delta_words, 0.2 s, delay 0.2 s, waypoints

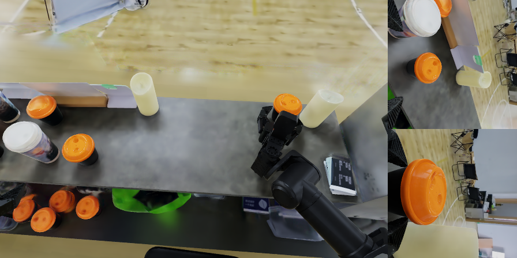R 312 633 424, 46 27 84, 88 0 -48, 78. L -408 494 163, 40 57 71, 87 0 -49, 95. Camera 665, 0 87 49, 100 0 0

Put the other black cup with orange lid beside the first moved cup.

R left 1 down 3 tipaway 0 open 1
